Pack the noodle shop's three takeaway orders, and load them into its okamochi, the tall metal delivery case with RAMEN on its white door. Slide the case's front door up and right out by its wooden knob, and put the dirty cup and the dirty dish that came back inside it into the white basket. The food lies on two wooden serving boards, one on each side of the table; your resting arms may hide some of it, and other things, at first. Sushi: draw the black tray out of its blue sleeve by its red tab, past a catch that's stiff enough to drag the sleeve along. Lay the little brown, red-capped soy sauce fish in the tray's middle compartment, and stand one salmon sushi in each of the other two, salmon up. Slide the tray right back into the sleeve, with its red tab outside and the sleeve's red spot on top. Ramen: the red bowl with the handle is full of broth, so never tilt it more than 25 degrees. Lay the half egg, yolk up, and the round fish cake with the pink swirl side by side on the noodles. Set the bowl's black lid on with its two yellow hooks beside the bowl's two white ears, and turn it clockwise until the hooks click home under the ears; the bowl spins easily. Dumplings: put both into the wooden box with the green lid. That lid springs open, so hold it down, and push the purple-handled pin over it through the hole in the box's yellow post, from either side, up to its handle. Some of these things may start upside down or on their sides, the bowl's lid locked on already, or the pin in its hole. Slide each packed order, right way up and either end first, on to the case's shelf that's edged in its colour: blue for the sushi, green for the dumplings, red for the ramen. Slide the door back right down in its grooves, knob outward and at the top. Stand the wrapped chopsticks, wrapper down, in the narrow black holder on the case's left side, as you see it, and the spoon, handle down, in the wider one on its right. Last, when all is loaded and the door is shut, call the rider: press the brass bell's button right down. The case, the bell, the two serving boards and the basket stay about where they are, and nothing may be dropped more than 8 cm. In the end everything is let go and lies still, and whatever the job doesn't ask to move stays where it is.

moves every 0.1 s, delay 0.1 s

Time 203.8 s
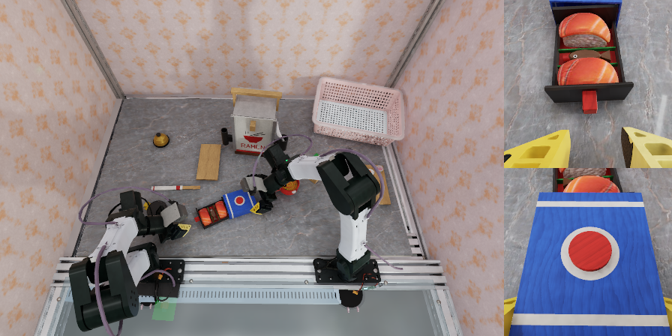C560 R498731348427564474466500594078 L451728327573562530540497408034

L507506525506493503500
L504504523506494503500
L502502519506495503500
L501501517506496503500
L501501514506498503500
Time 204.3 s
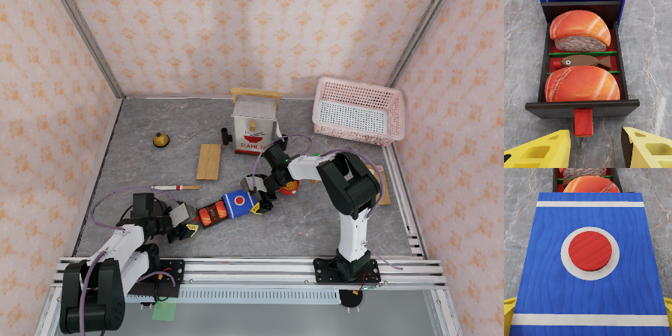C560 R498731348427564474466500594078 L455731328572562530541496409034

L502502512505499503500
L502502511505499503500
L502502511505499503500
L500500512505498503500
L498499513505498502500
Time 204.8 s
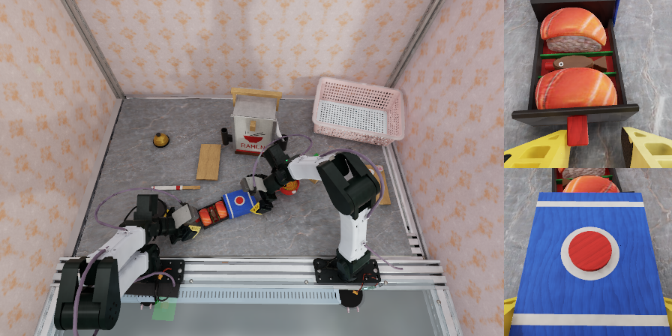C560 R498731348427564474466500594078 L457733328573562529540496408034

L498498513505498502500
L498498513506498502500
L498496513507498502500
L498497512506498502500
L499498508504499502500
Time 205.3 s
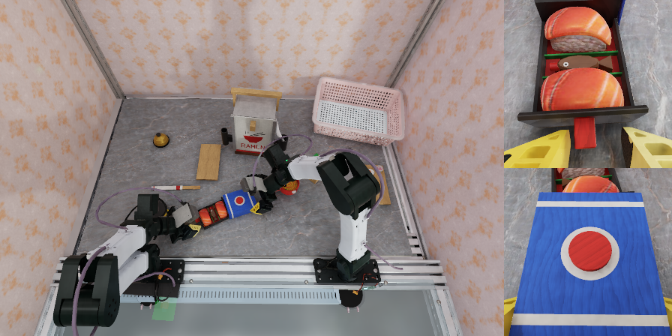C560 R498731348427564474466500594078 L456733329572563531541498409034

L499499505
L499499503
hold
hold
hold
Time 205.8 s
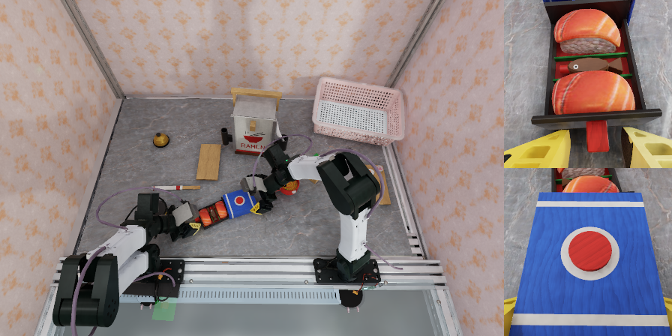C560 R498731348427564474466500594078 L456733331571563532541500409034

L500499500500500500492
L500499500500500500492
L500500500500500500484
L500500500500500500484
L500500500500500500486
L500500500500500500490
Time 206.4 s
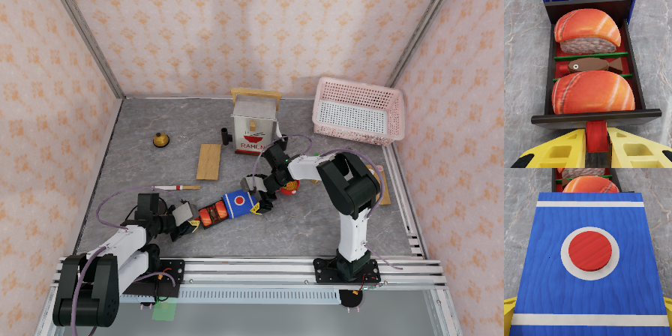C560 R498731348427564474466500594078 L456733331571563532541500409012

L500500500500500500491
L500500500500500500495
L500499500500500500495
L500499502500503500495
L500498504501506501490
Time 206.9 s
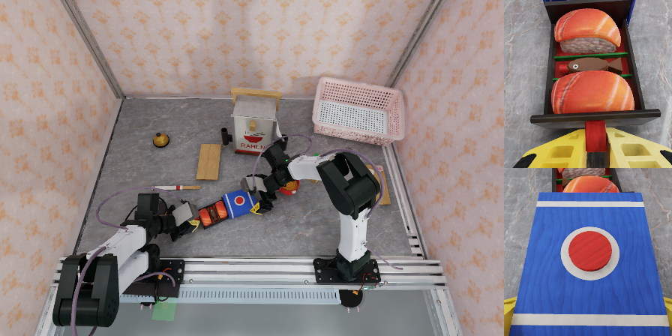C560 R498731348427564474466500594078 L456733331571563532541500409012

L501496508501508501490
L502495509501508501490
L502495509501508501490
L504497506500506501490
L506497504500504501490
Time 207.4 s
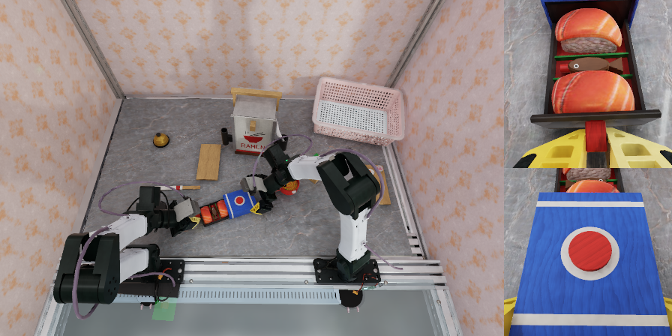C560 R498731348427564474466500594078 L457733334572564526534500406011

L508497504
L507498504
L504498504
L502498503
L502498503
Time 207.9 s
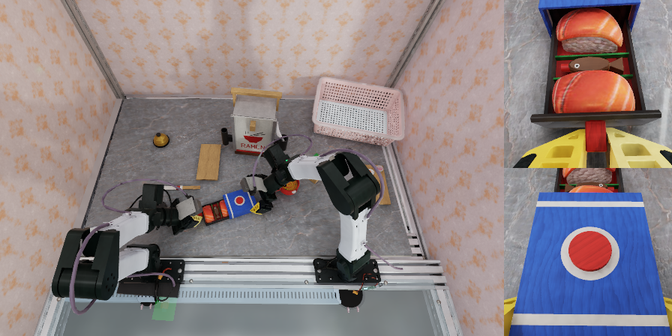C560 R498731348427564474466500594078 L458732334572565525533501406011

L502498503
L502498503
L501498502
L501498502
L500498502
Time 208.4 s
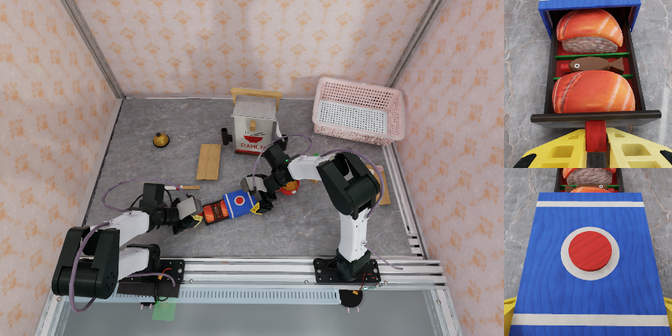C560 R498731348427564474466500594078 L459732334572565525532500405012

L500499501
L500499501
L505497506500499499490
L510496511500497499490
L516494513501497499490
L519493514501497499490
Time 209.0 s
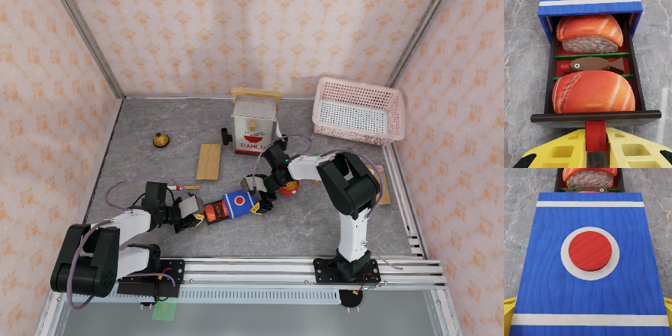C560 R498731348427564474466500594078 L461732335572565524532499405012

L519491515502497499490
L519489516502498498490
L519489516503497498490
L521488518504498497490
L523488518505498497490
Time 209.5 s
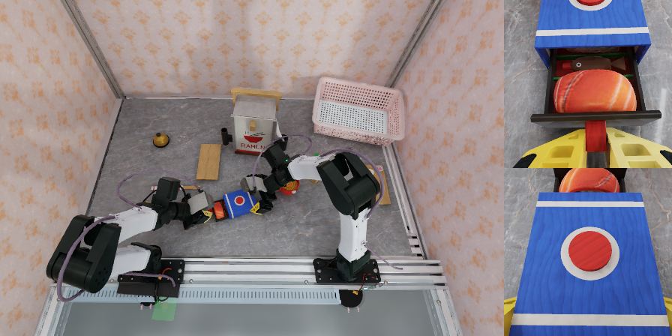C560 R498731348427564474466500594078 L468731338570567523533498406012

L524488518505498496490
L524489518505498496490
L524489517505499496490
L524490515505500496490
L523490513504500496490
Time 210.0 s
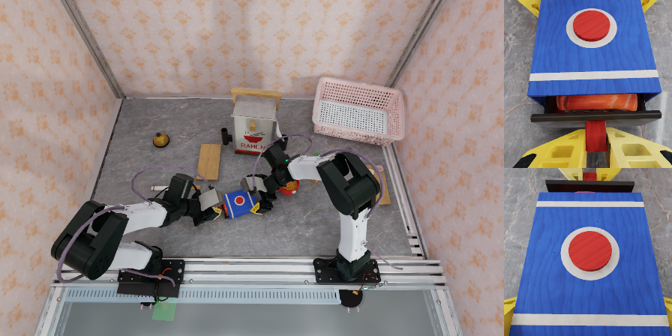C560 R498731348427564474466500594078 L476731341570568522532498405012

L518491511504500496490
L514491510504500496490
L513491509504500496490
L514491510505500496490
R498500499 L514492510505500495490
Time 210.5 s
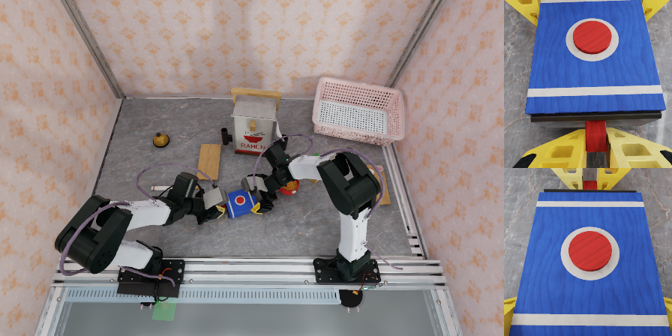C560 R498731348427564474467500594078 L477731341570568522532498405012

R498500499 L514493510505500495490
R498500498 L514495509505500496490
R497500498 L514495508505500496490
R497500498 L512495507504500495490
R497500498 L510497506504500496490
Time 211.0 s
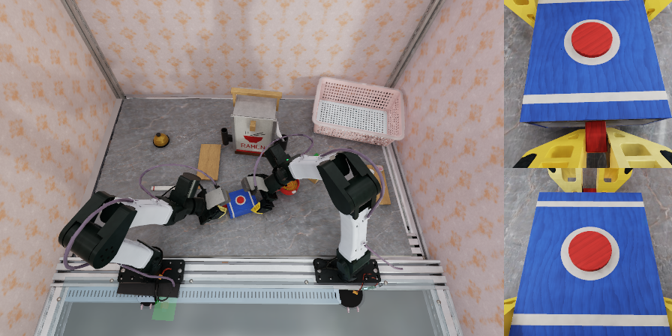C560 R499731348427564474467500594078 L479732342570568523532499405012

R497500498 L511498506504500496490
R497500498 L511500505504500496490
R497500498 L510503503503500496490
R496500497 L510502503503500496490
R496500497 L510501503503500496490
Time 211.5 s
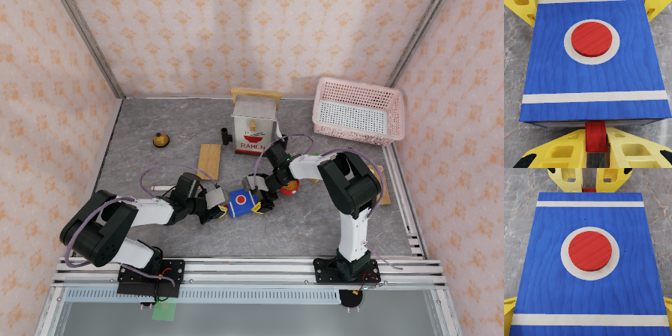C560 R499731348427564475467500594078 L479732342570567523532499405012

R495500497 L509500503503500496490
R495500496 L509500503503500496490
R495500496 L509500502503500496490
R495500496 L509500502503500496490
R495500496 L509500502503500496490
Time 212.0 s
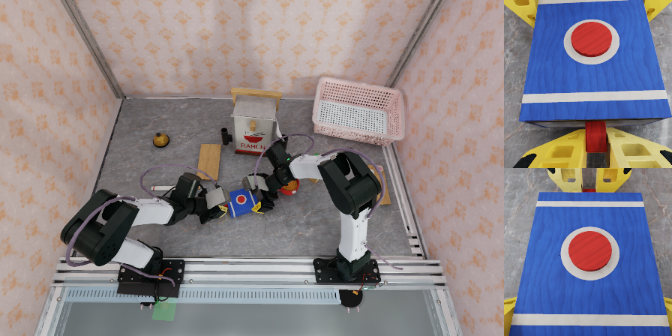C560 R499731349427564475467500595078 L480732342571567523532500405012

R495500496 L509500502503500497490
R495500496 L509500502503500497490
R495500496 L509500502503500497490
R495500496 L509501502502500497490
R495500496 L509501502502500497490
R495500496 L509501502502500497490
R496499497 L504500502502500498490
R498497498 L500499502501499499490
R498494499500500500490 L500500502500499499517
R498492501 L500502501500500500517
R498492501501500500516 L496501496497500501514
R498492501501500501516 L493498491496501502500
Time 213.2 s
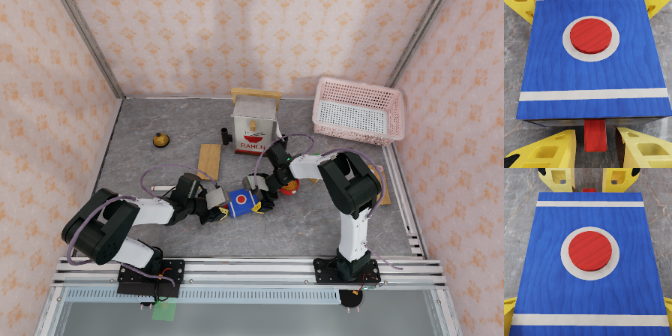C560 R499731349428565475468500595081 L479733342570567523532499405027

R501487498499499501512 L488488489496501502500
R504481494496498502500 L486477489
R507470496495498503500 L487471496501501499500
R510459501497499505500 L489472499503501498500
R507451508500499507500 L491486496
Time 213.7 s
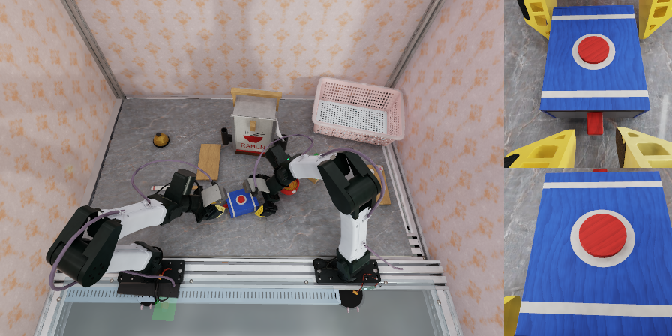C560 R502732347432568472467505594093 L477724342571566525533500406027

R505447513503500509500 L494496494
R500453511503500510500 L496501494
R498463506502500509500 L497500496
R497469503501499508500 L498499497
R496471503501499508500 L498498498
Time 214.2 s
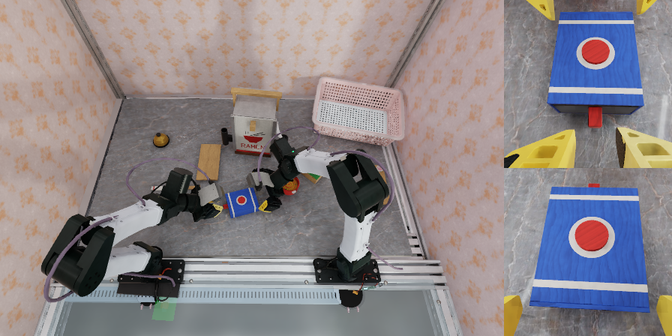C560 R505726349432568474467503594093 L475723341571567523532499405027

R495471504501500509500 L499498498
R495470505501500509500 L499498499
R494472505501500509500
R494479503500499507500
R496489499499499505500
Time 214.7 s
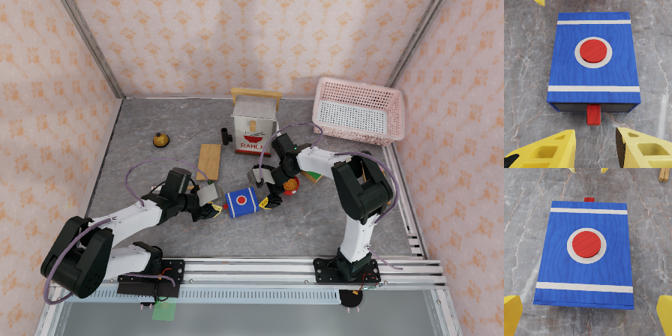C560 R504720351428565476467499595093 L475723341571566523531499405027

R498498497498499502500
R506502500498504498500
R512504504498509495500
R524503507498515491500
R534504507498520488500
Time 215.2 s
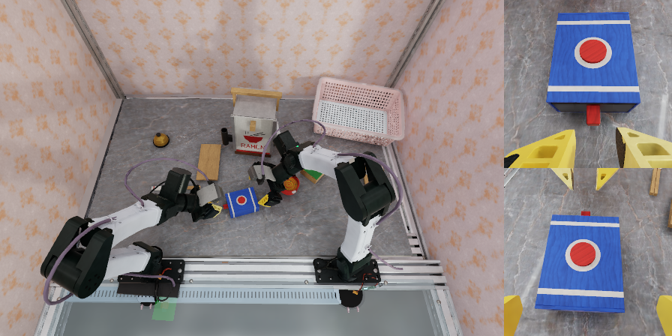C560 R505717351426564478471500596093 L475722341571566523531499405027

R540506509499524485500
R542507510498525484500
R543508511498526484500
R543509511497526484500
R545510509497527483500
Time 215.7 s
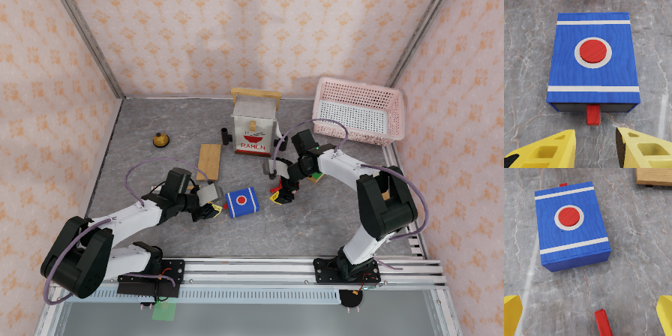C560 R520714355431572497498502600093 L475722341571566523531499405027

R545510508497527483500
R545509509497527483500
R543509509497525484500
R535510508497521487500
R531513508498519488500
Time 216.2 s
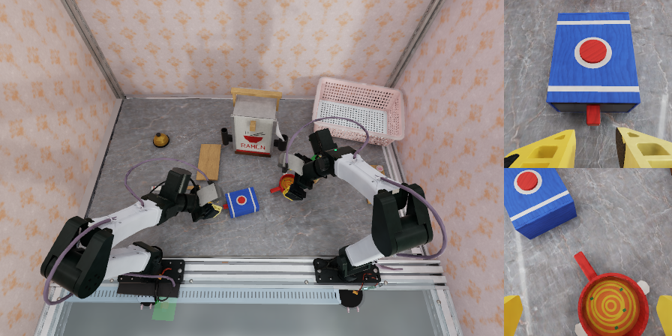C560 R533711358442580514526501597093 L475722341571566523531499405027

R527515508498517489500
R525516509499516490500
R521514508500514491500
R514515505500510493500
R508515504500507494500
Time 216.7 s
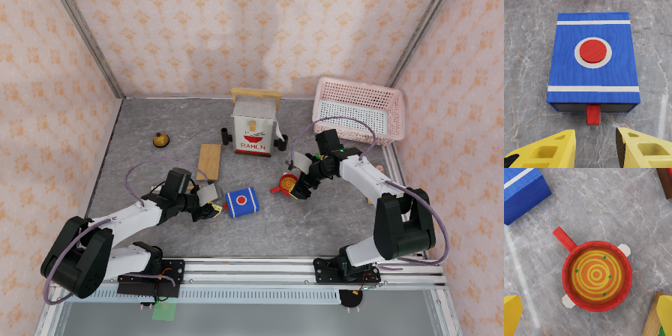C560 R539713359449584519538502592093 L475722341571566523531499405027

R504516505500505495500
R502517505501504495500
R501519506501504495500
R501519506501504495500
R501517507501503496500
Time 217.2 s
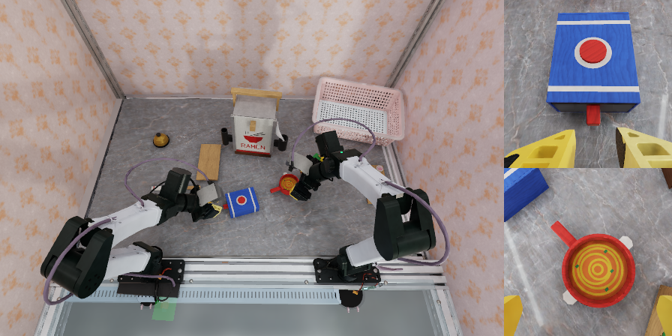C560 R539715359450585519540503592093 L475722341571566523531499405027

R501516507502503496500
R502516507501503496500
R502516506501503496500
R502515507501503496500
R501513506501502496500
